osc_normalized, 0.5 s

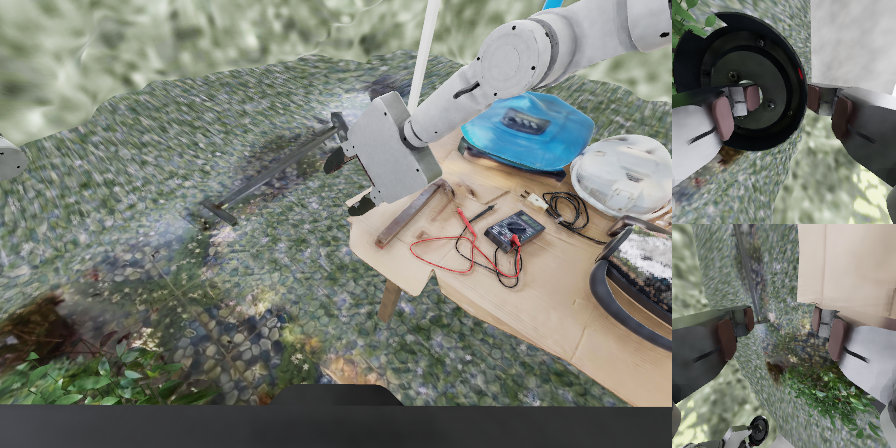R 574 -18 772, 46 34 -82, -66 -48 -58, 101. L 231 879 721, -58 54 -61, -31 54 78, 62. Base. Head 0 50. Camera 62 -2 1249, 64 0 -77, 0 -100 0

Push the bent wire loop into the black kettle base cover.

[0.000, 0.000, 0.000, 0.000, 0.000, 0.000, -0.99, 0.679, -0.638, -0.090, -0.300, -0.222, -0.160, -0.20, 0.001, 0.000, -0.001, 0.000, 0.000]
